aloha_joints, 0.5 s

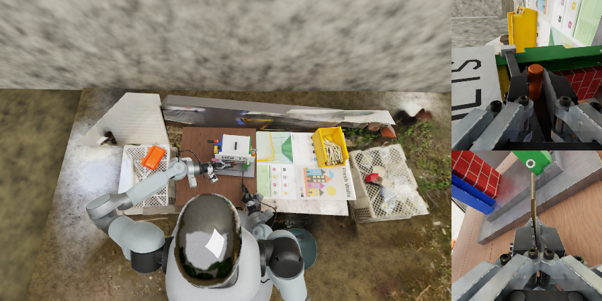R joints -104 73 17 108 52 7 -8, 307 -119 47, 88 31 -35, -4 -70 -71, 3. L joints 29 -40 37 -101 53 -28 -6, 383 -65 180, 19 -95 -25, -2 26 -97, 14. Camera 63 -34 1337, 33 1 -94, 3 -100 0
[0.503, -0.706, 0.637, -1.759, 0.924, -0.486, -0.099, 0.15, -1.823, 1.271, 0.298, 1.884, 0.913, 0.124, -0.138, 0.03]

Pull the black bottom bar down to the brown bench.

[0.525, -0.737, 0.658, -1.687, 0.980, -0.488, -0.157, 0.00, -1.820, 1.271, 0.302, 1.892, 0.912, 0.129, -0.138, 0.00]
